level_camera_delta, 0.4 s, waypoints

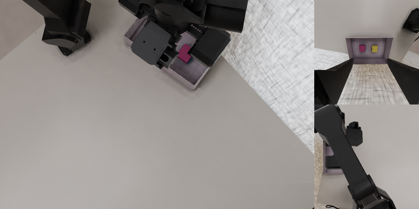R 31 865 270, 4 100 6, -80 0 60, 81. Camera 1002, 0 99 16, 100 0 0

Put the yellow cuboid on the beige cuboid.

done
